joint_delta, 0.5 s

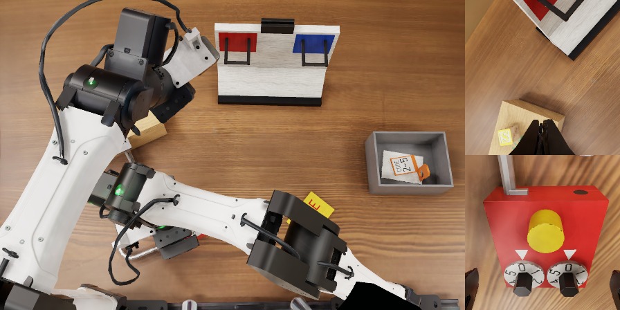R joints 68 134 111 -74 7 -43, 177 132 61, 5 -16 -99, 93 36 -1, 90. L joints -19 88 83 -50 -1 35, 376 120 255, 55 -19 -81, -71 -62 -34, 0. Camera 12 24 910, 33 0 -94, -2 -100 -1

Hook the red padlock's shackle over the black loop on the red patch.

R499496485517503498501 L500501500500500500500
